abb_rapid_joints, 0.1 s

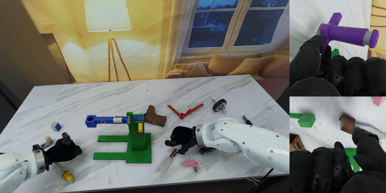R joints -46 -34 13 -92 -52 -26 0, 407 -141 64, -28 29 -92, -73 -68 1, 27, tips 13 -126 203, 26 -148 199, -1 -111 118, 8 -116 107, 22 -114 97. L joints 101 -35 -76 -89 133 -9 37, 429 321 57, 47 18 -86, 51 -86 10, 7, tips -3 149 192, 2 151 182, -10 125 107, -2 127 93, 8 125 80. Camera 77 -4 704, 72 -1 -70, -4 -100 -2
T_ROB_R: MoveAbsJ [-45.8,-34.3,12.9,-91.6,-51.9,-25.9,0.4], vmax, fine, tool0;
T_ROB_R: g_MoveTo 27.3;
T_ROB_R: Set_thumb [13.5,-125.7,203.2];
T_ROB_R: Set_index [25.6,-148.3,199.0];
T_ROB_R: Set_middle [-0.9,-111.5,118.3];
T_ROB_R: Set_ring [7.7,-115.8,107.2];
T_ROB_R: Set_little [22.1,-113.6,96.5];
T_ROB_L: MoveAbsJ [100.5,-34.8,-76.0,-89.3,132.8,-8.7,36.9], vmax, fine, tool0;
T_ROB_L: g_MoveTo 6.5;
T_ROB_L: Set_thumb [-3.0,148.6,191.7];
T_ROB_L: Set_index [1.8,151.4,182.3];
T_ROB_L: Set_middle [-10.5,125.1,107.2];
T_ROB_L: Set_ring [-1.7,126.9,92.6];
T_ROB_L: Set_little [8.3,124.8,80.4];

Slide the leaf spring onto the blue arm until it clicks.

T_ROB_R: g_MoveTo 28.7;
T_ROB_R: Set_thumb [14.1,-126.1,202.9];
T_ROB_R: Set_index [25.9,-147.4,198.5];
T_ROB_L: MoveAbsJ [96.9,-33.6,-73.4,-91.1,134.6,-10.3,42.5], vmax, fine, tool0;
T_ROB_L: g_MoveTo 0.0;
T_ROB_L: Set_thumb [-3.1,148.5,191.8];
T_ROB_L: Set_index [1.7,151.6,182.5];
